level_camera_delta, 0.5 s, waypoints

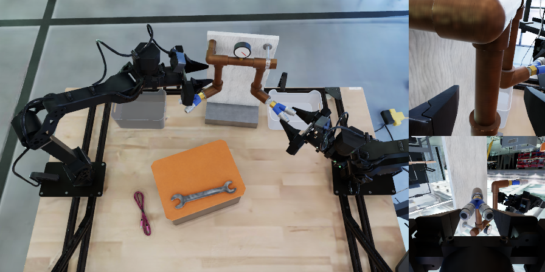R 252 799 445, -72 0 69, -69 -6 -72, 58. L 4 712 541, 96 17 23, 23 0 -97, 48. Camera 1032, -1 90 43, 100 1 0

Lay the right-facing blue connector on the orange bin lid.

R501501499607502398459 L500500500500500500501
